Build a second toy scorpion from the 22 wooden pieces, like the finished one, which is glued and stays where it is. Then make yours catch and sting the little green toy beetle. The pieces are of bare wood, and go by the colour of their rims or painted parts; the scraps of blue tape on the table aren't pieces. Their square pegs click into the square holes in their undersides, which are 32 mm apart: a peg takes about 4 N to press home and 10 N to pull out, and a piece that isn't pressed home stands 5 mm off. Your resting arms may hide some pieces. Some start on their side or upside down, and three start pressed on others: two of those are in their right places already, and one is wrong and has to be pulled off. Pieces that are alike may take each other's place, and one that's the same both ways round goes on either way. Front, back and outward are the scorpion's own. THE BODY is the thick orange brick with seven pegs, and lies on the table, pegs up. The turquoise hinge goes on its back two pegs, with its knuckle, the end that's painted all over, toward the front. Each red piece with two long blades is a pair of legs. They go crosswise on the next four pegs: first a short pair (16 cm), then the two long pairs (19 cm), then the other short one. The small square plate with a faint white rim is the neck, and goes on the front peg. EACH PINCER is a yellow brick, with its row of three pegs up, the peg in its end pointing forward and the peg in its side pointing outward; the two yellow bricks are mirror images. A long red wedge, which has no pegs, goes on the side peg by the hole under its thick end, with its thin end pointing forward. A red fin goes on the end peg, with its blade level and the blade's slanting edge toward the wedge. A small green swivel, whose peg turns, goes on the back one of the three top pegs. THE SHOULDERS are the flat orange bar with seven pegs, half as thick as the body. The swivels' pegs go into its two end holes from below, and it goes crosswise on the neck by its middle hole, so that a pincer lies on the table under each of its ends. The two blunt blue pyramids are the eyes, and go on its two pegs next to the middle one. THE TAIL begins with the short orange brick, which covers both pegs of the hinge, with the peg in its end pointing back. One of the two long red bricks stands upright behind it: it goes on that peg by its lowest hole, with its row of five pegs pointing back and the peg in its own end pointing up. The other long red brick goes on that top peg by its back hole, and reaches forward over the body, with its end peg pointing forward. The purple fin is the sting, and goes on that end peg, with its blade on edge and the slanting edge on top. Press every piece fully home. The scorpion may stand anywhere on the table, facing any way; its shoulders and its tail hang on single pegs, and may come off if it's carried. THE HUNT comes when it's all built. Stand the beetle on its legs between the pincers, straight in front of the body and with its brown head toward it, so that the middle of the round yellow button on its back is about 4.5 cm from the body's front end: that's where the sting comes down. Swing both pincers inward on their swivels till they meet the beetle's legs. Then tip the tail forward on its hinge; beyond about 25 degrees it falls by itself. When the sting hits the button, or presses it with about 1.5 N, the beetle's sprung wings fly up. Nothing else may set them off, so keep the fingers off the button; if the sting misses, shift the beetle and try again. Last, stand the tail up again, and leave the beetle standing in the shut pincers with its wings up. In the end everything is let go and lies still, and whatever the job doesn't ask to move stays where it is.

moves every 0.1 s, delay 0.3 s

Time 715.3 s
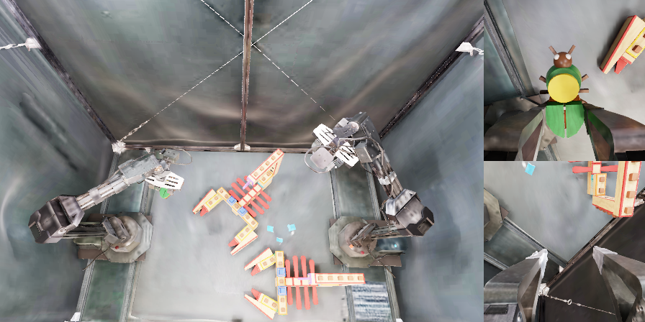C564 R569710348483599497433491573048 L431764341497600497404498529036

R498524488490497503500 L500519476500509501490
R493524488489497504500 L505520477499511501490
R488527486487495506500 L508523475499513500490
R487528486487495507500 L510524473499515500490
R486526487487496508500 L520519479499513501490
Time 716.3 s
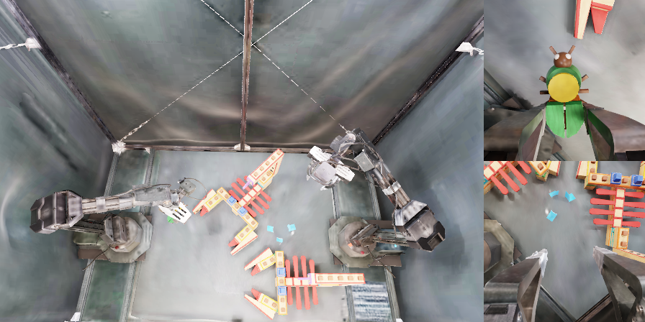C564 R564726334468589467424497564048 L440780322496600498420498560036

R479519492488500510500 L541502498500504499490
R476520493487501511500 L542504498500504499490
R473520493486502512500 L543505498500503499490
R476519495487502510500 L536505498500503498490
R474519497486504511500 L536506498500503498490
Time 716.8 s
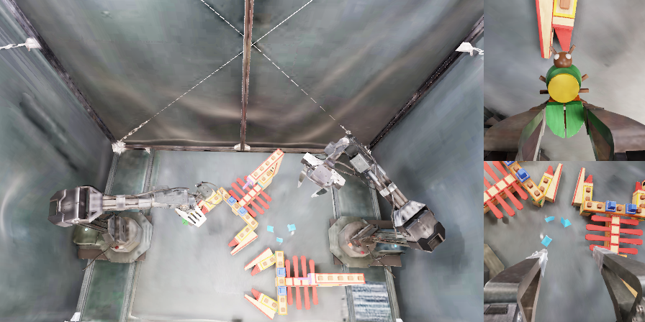C564 R556732329455577455423492563048 L456783321496600498424498566036

R471520498485506513500 L539508497500503498490
R477517499487505509500 L530506497
R477518501487507509500 L527509496
R473521502485510511500 L529511496500502499490
R471526506484513511500 L527518495
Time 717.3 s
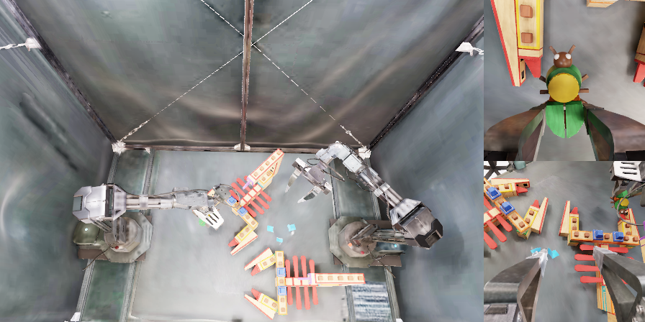C564 R546737327440560447428487568048 L471787320497600499427499568036

R472528508484514510500 L522520495
R476530510485515508500 L513520497500501498490
R480533511486515506500 L508519498
R485537511487515504500 L504516498
R487539512488515503500 L500516498
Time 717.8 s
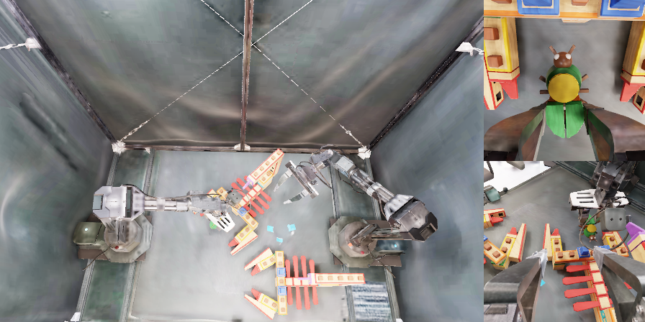C564 R536744330423541450441488580048 L480794319497600499428499570036

R491541510489513501500 L498512498
R494542509490512499500 L498508498
R498541506493509498500 L498505498
R500538503494507498500 L497502498
R501529501495504498500 L498501498
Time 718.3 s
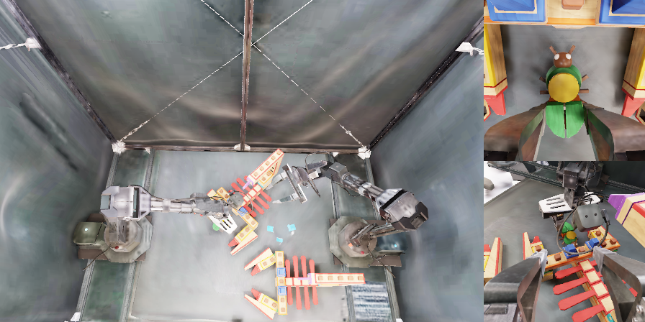C564 R530758336411528465462495592048 L482801319499600499428500570036

R501525499495503498500 L498500498
R501523498495502498500 L498500498
R501523497496501498500 L498500498
R502518496496500498500 L498500498
R502517496496500498500 L498499498
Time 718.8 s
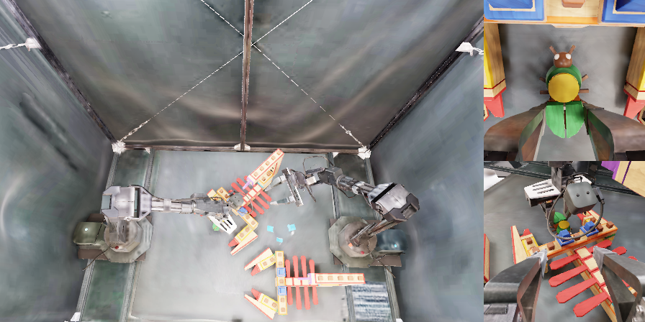C564 R530767338409528470468498595048 L482802319499600499428500570036

R501517496496500498500 L498500497
R502517496496500498500 L498500498
R502516496497500498500 L498499498
R502515496497500498500 L497500498
R502516496497500498500 L497500498
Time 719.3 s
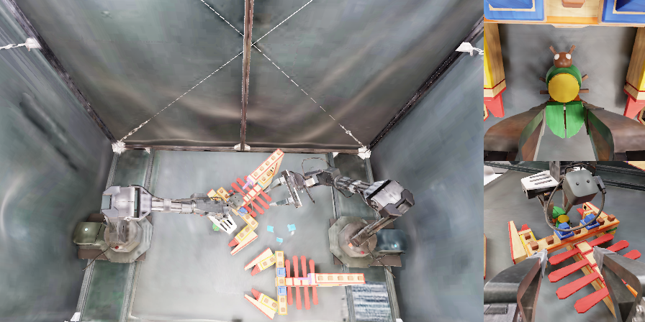C564 R530772338409528470469498595048 L482802319499600499428500570036

R501513495496499499500 L498499498
R502512495496500498500 L498499498
R501509496497500498500 L498500498
R501508496497500499500 L498499498
R501508496497500499500 L498499498
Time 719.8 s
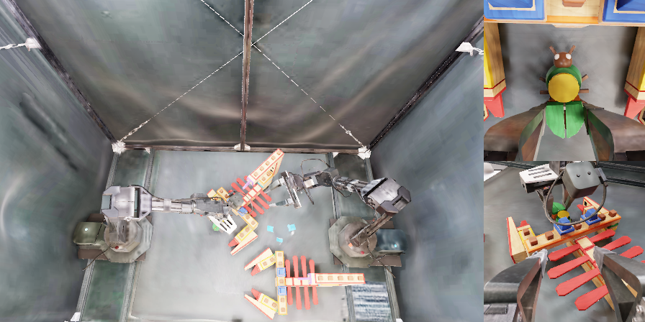C564 R530774338409529471469498595048 L482802319499600499428500570036

R502508496497499499500 L498499498
R502508495496499499500 L498500498
R502509495496499498500 L498499498
R502508496497500498500 L498499498
R502509496497500498500 L498499498
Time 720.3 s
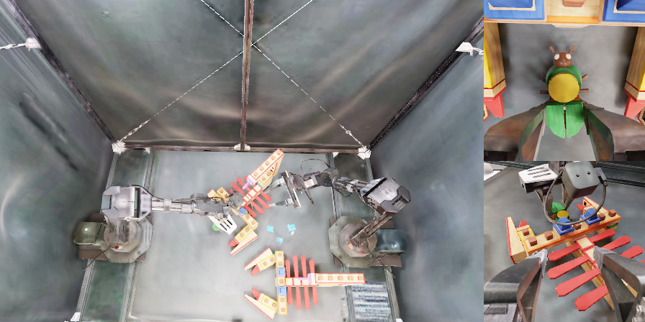C564 R530774338409528471469498595048 L482802319499600499428500570036

R502507496497500499500 L498499498
R502507495497500499500 L498499498
R502507496497500499500 L497500498
R502508496497499499500 L498499498
R502507496497499499500 L498499498
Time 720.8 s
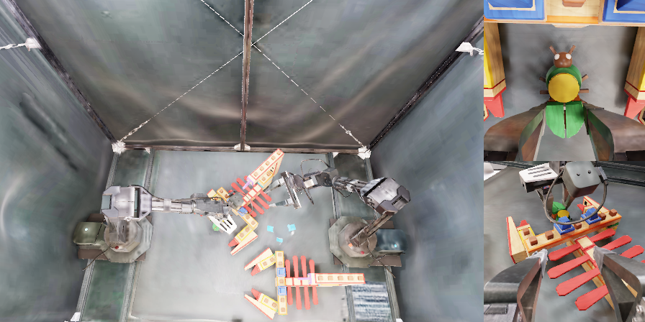C564 R530775338409529471469499595048 L482802319499600499428500570036

R502507496497499498500 L498499499
R502507496497500498500 L498499498
R501507497497500499500 L498499498
R501507497497500499500 L498499499
R501507496497500499500 L499499499
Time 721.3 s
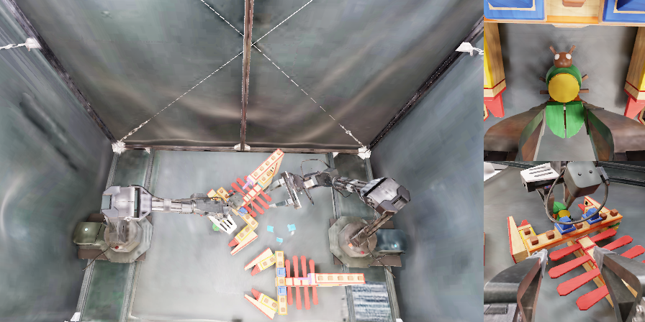C564 R530775337409529470468498595048 L482802319499600499428500570036

R501506496497500499500 L498499498
R502507497497500499500 L498499498
R502507497497500499500 L498499498
R502507496497499499500 L498499498
R501507496497499499500 L499498499
R502507496497499498500 L501502499
R502508496497500498500 L503504500
R502508497497500499500 L505505500
R501507497497500499500 L507504500
R501507496497500499500 L505503501
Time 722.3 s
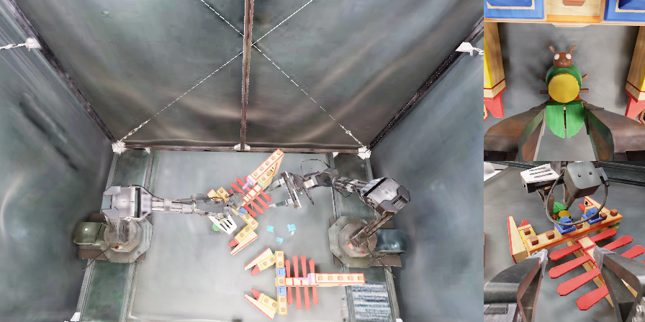C564 R530775337409529470468499595048 L481802319498600499428500570036

R502507496497500499500 L505503500
R501507496497500499500 L503504500
R502507496497499498500 L503504500
R502508496497500498500 L502503500
R502507496497499499500 L501502500
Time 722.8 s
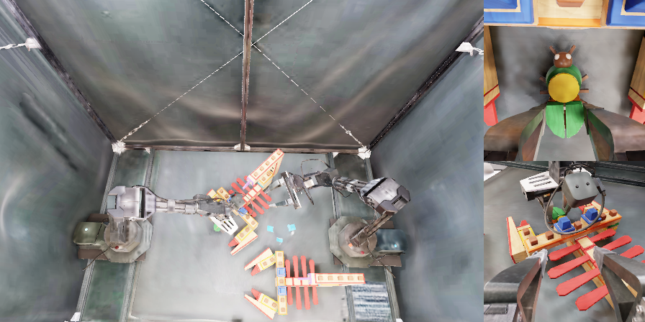C564 R530775338409528471469498595048 L482806320498600499428499570036

R502507496497500499500 L500502500500500500520
R501506496497500499500 L500502499500500500520
R501507496497500499500 L500501499500500500517
R502507496497500498500
R502507496497500498500
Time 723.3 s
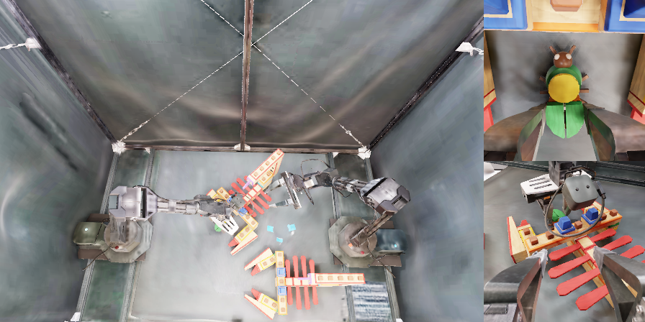C564 R530775338409528470469498595048 L483807320498600499428500570045

R502507496497500499500
R502507495497499499500
R501508493497498498500 L500494500
R500508491497496498500 L500490499
R498507486498493497500 L500481500
R496507483499491497500 L502471499
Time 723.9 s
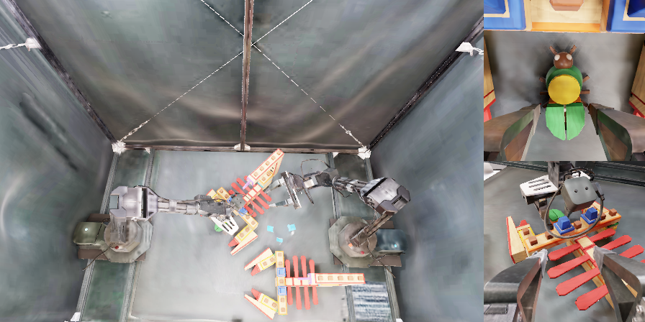C564 R530775338409529471469498595048 L483807320498600499429499570055

R495507479501488497500 L499461500
R494508476502486496500 L495456499500501498500
R494508475502485495486 L487456498500502498484
R495509474502485495486 L480459498500503499484
R497509478502486495491 L478466497500503499490
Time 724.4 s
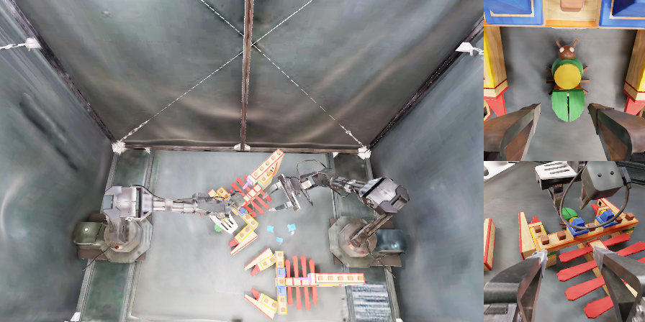C564 R528776331415533460456496590048 L481797320497600499429498570055

R497510479502487495488 L472471497499503500485
R498511479502487495489 L467473496499503500486
R498511478503486495494 L465474496500503501492
R500512478503486494489 L463476499500503501486
R501513478503486494489 L462478500500502501487
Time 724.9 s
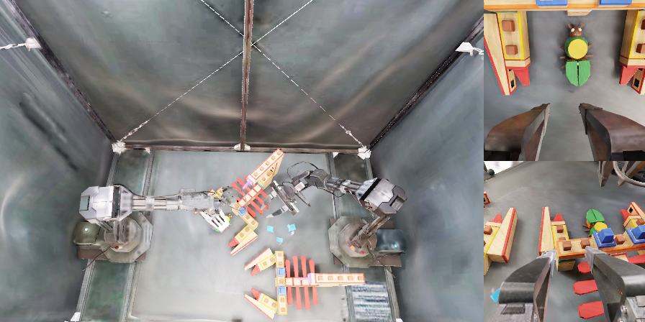C564 R526777323425540447440493580027 L474784319498600499431500573030

R501513479503486494493 L461480502500501501492
R501513479504485494492 L466487516500497501492
R502513479505484493493 L471493529500492501492
R502512482504487494500 L478498530500491501500
R502513482504487494500 L490504532500490501500
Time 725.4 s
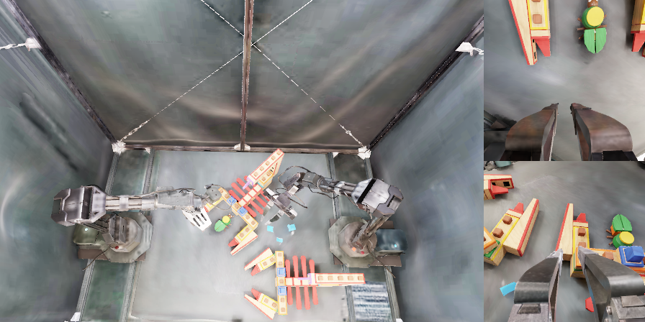C564 R526780313442550436423490563010 L458773319498600499434500575009

R503514483505486493500 L499511535500490501500
R503513484505487494500 L503513532499490501500
R503513484506486494500 L505515534500490500500
R504514484507485494500 L507518535500490499500
R503512487506489495500 L506515527500493499500
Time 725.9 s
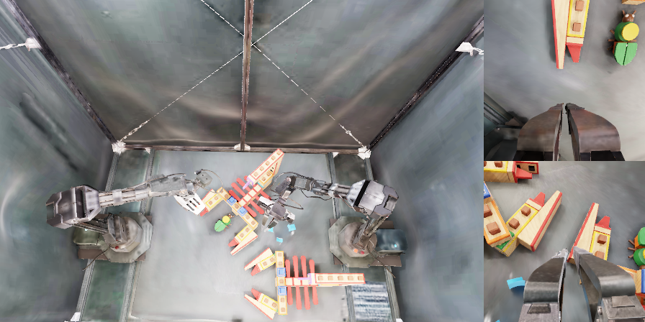C564 R526783307457559432412490546004 L453774331498600499424499565001

R503513488507488494500 L504518526500493499500
R503514488509486494500 L503523525500494499500
R501514487512483494500 L502529523500494500500
R501514487513482494500 L499532518500495501500
R500514488513482494500 L496532510500497501500
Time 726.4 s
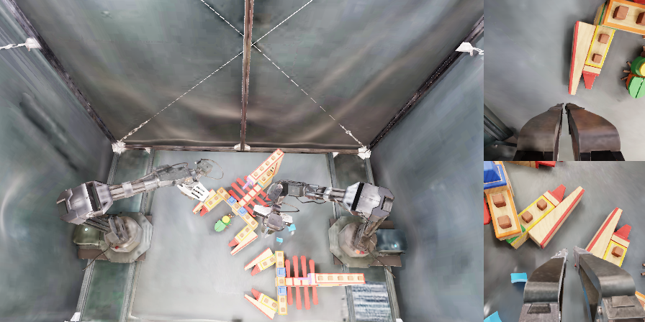C564 R526786301474570433404490527004 L455781343499600499417500555001

R499513490514483495500 L496531506
R497512492514484496500 L496527503
R496511493515484497500 L496524501
R493509493516484498500 L496521500
R492508493516485498500 L496518501
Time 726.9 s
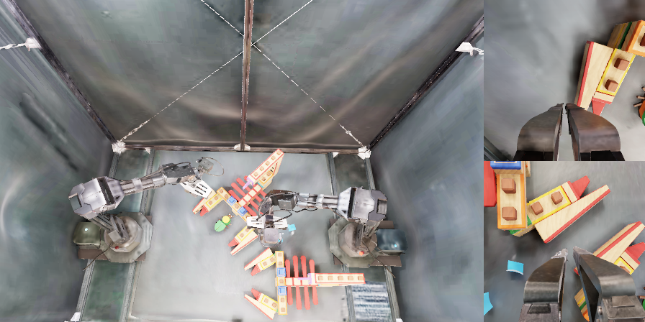C564 R526789297494584446400493500004 L456793349500600500414500551001

R491507494516486499500 L496514501
R490506494515486499500 L496511500
R488505495515488500500 L495508500
R487503494514489501500 L496505500
R488502495513490501500 L496504500
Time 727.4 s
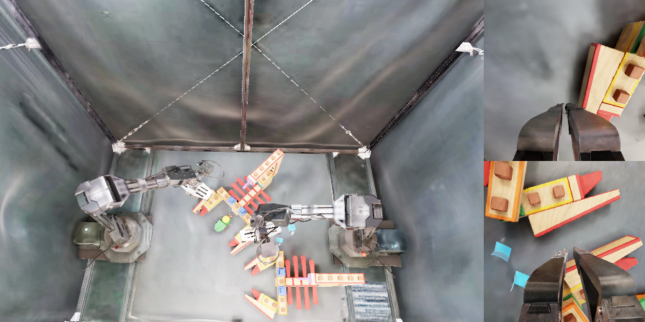C564 R522790294503595468403495476004 L456799349500600500414500551001

R488502495512490501500 L496504500
R488504495511492502500 L496503501
R488505495511493502500 L496503500
R489511494509493502500 L496503500
R490516494507494502500 L496503500
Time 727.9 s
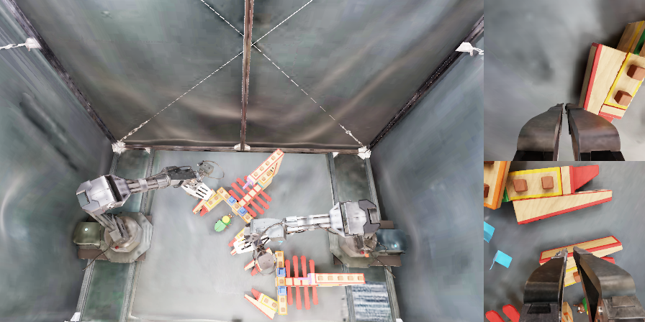C564 R516789291503599488408498460004 L456800349500600500414500551001

R494521497505497501500 L496503501
R498522498503499499500 L496503500
R501520500 L497502500
R504517500 L497502500
R505516500 L497503500
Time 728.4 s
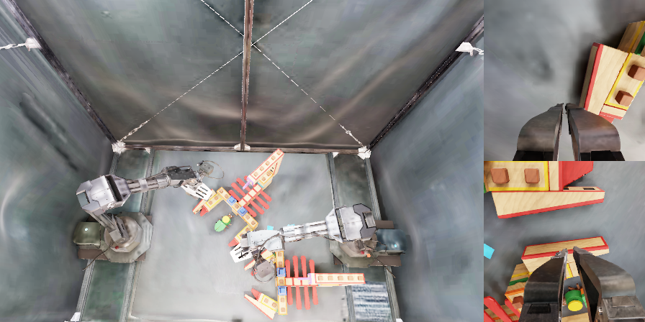C564 R511792289498600499412498452004 L455800349500600500414500551001

R504516500 L498502500
R505518500
R505516500
R506515500
R506515500
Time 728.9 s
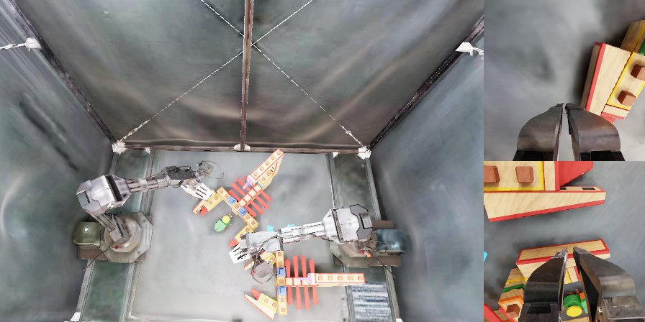C564 R511796289498600500412498452004 L455801349500600499414500551001

R505514500
R505511500
R505510500
R506509500
R505509499
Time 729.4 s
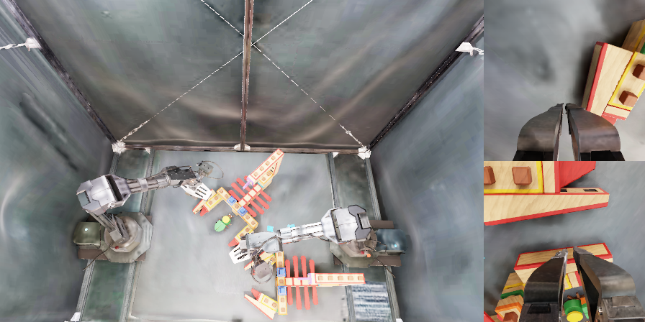C564 R511798289498600500412498452004 L455801349499600499414500551001

R505509500
R505508499
R506509500
R505509500
R505509500
R505508500
R505508499
R505509500
R505509500
R505509500
R505508499
R505509500
R505509500
R505509500
R505509500
R505509500
R505508499
R505509499
R505508499
R505508500
R506518500500501497500 L500504501
R506527500501502496500 L501509501
R506528500500502496500 L500512501
R506525500500500497500 L499513501
R505519502 L500510498
R503516504 L502508497
R501513506 L504505495
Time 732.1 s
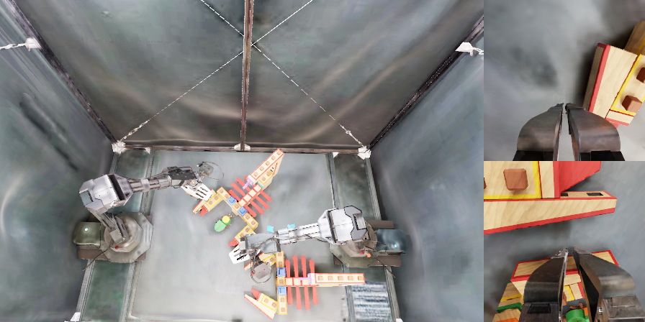C564 R511803289499600500411499454004 L455804350499600499414500551001

R499511508 L506503493
R493508511 L508501487
R487505511 L509501482
R486505511 L509500481
R487506510 L508500481
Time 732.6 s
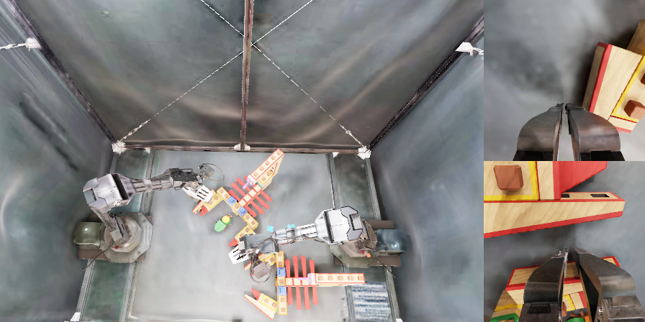C564 R510807290500600500412500453004 L456806348499600499414500550001

R488506511 L509500482500501500505
R489506513 L509499482499501500505
R490506512 L509499483
R491506513 L509500485
R491506514 L511500486
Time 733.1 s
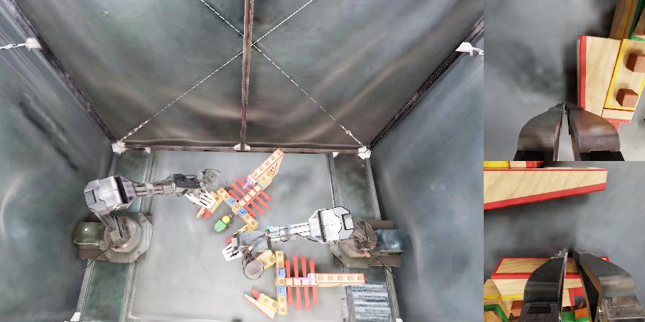C564 R504807293500600499412500453004 L459807342499600499414499551001

R492506514 L512499488
R493505515 L512499489
R494506516 L512498490
R496506514 L512498491
R496505513 L511498492
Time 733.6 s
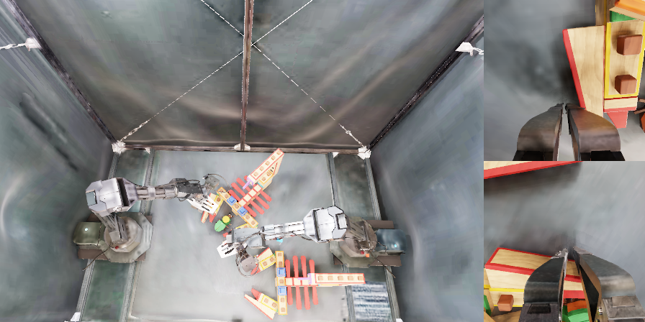C564 R499807295500600499412499453004 L461807337498600498414499551002

R498506512 L510498493
R499507511 L510498494
R500506511 L508498495
R500505511 L507498496
R501506511 L506498496
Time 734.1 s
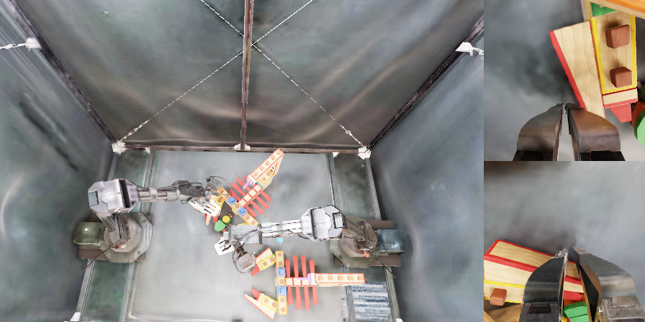C564 R497807298500600499412499453004 L463807334498600498414499551002

R501506510 L506499496
R501505507 L504499497
R503506503 L501498498
R504505500 L498497499
R505503496 L496495500
R505498495 L496490500
R505493497 L497486501
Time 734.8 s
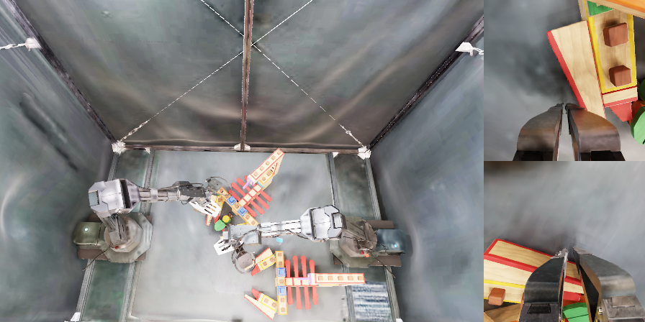C564 R497807298500600499412500453004 L463807334498600498414499551002

R504482496 L497479501
R503472496 L497473501
R498459497501501501506 L494463500
R494452498500501501506 L494457498501501498500
R493441499500501502514 L487455491501502497500
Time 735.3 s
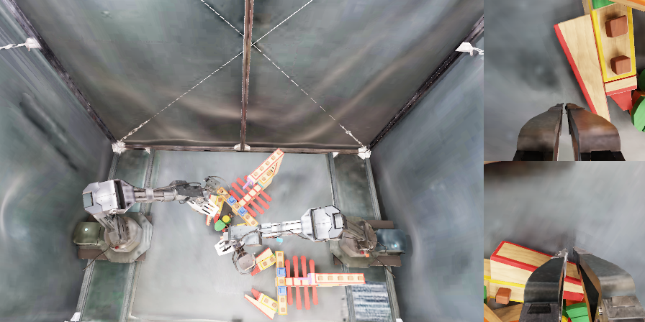C564 R498805297502600499412502453003 L461803333497600498414499551002

R494433500500501502512 L480457485501503498500
R498438502499502502519 L478467483500503499500
R501445504499503501514 L478477482500503500500
R502451505499503501508 L480483484500503500500
R502466506 L486489489
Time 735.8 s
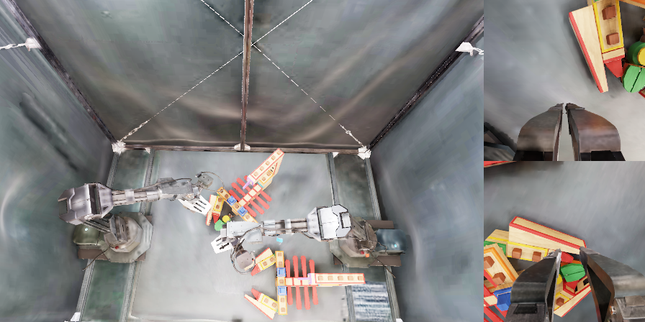C564 R496783296501600499411501454020 L455786331499600499415500552002

R504466509499503501512 L486492490
R506463510498504500512 L485492490500502500500
R508456511497505501508 L483490488
R506468509498504501500 L488493491
R508468511498504501513 L488498491500501501500
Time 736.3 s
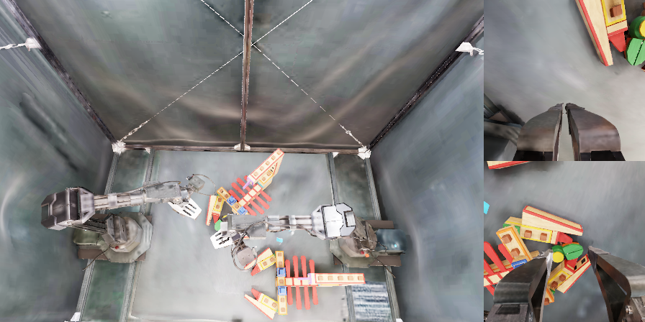C564 R497767297501600498410500456039 L447780326499600499417500555002

R510466513497505500513 L487500491500501501500
R512459517496506500508 L484501490
R509471514497505501500 L489501492
R511474517497506500500 L494505496500501501500
R512471520495508501500 L496511497
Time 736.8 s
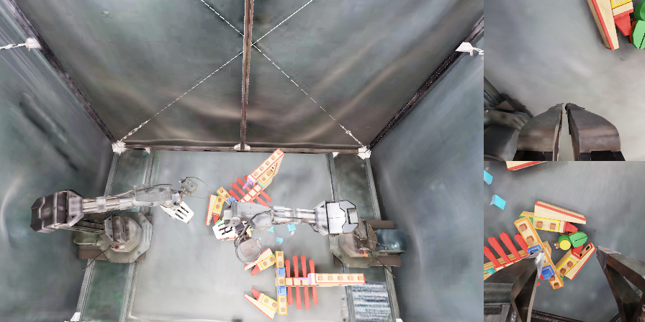C564 R500753301501600494408499461055 L442778322500600499418500557002

R514468526494510500500 L496514497
R514472534493512501500 L499513498
R514479538492513501500 L499513498
R512484537491513501500 L500512499
R512487538491513501500 L499510499
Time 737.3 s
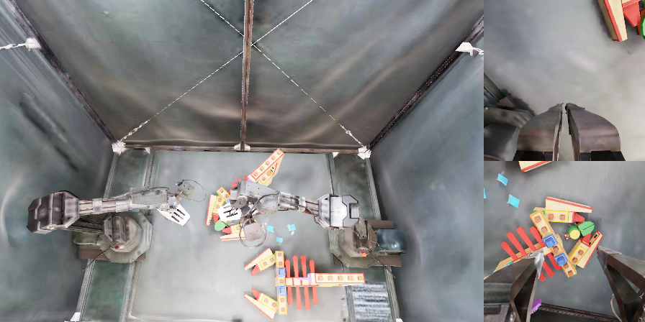C564 R505741310501599487405497470055 L439781320500600499418500557002

R513489538490514502500 L500508499
R512492534491513501500 L500507499
R513493535491514502500 L500505499
R515495535490514501500 L500504499
R514496531491512501500 L500503499
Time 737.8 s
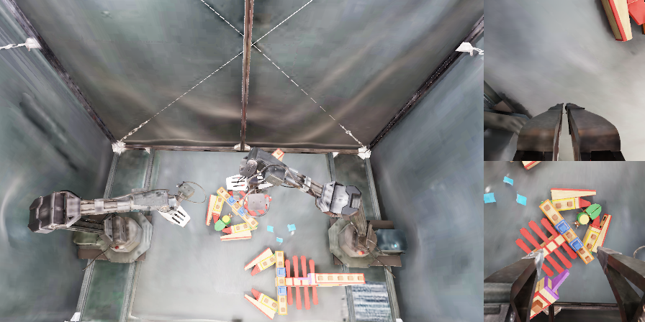C564 R510735328495596474401492492055 L439784320500600499418501558002

R516497532491513502500 L500502499
R518499533489515502500 L500502499
R515499526491512501500 L500502499
R517499528491514502500 L500502499
R519500529489515503500
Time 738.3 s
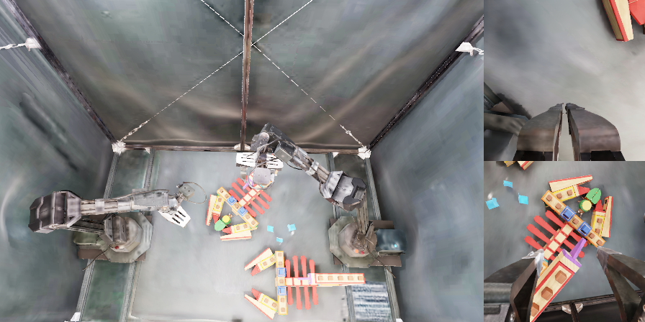C564 R515733340487592464401490510055 L439785320500600499418501558002

R514500521491512502500
R516501523491513502500
R517502522490514502500 L500502499
R518502524490516503500
R520504526490516503500
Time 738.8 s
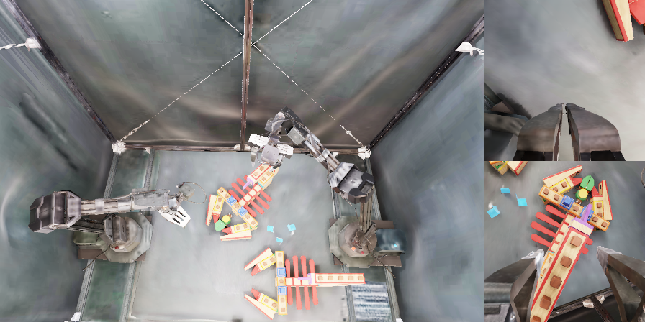C564 R522733353476587456405490531055 L439785320500600499418500558002

R518504521490515503500
R516505518490514503500
R513507515491513502500
R511508513492512502500
R510508510493510501500
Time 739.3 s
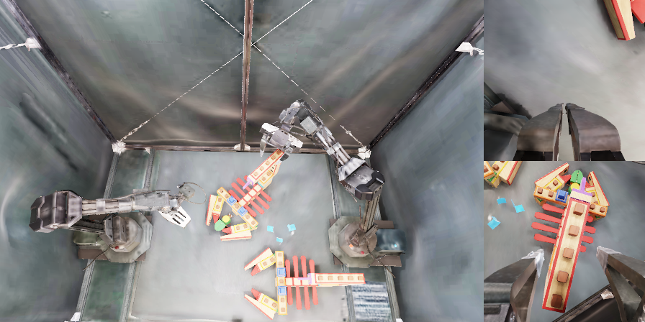C564 R529735363463579451415492551055 L438785320499600499418500558002

R509510508493509501500
R507510507493509501500
R505510505494508500500
R504507503496505500500
R503507501497504500500
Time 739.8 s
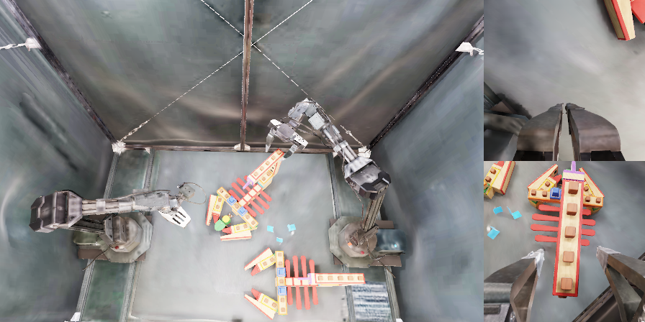C564 R533739368454573450423496564055 L438785320499600499418500558002

R502507500497504500500
R502507500497503500500
R502507501497503500500
R502505501497503500500
R502503501498502500500
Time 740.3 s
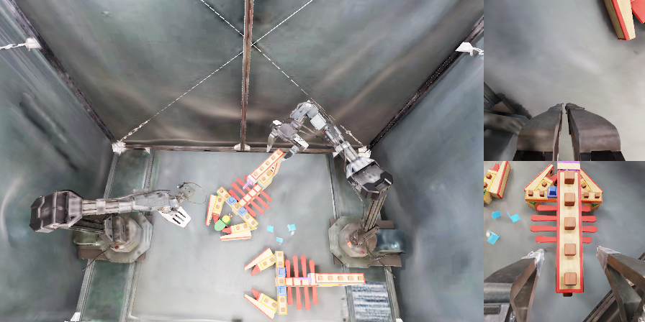C564 R534742369451571450428499569055 L438785320499600499418500558002

R502502500
hold
hold
hold
hold
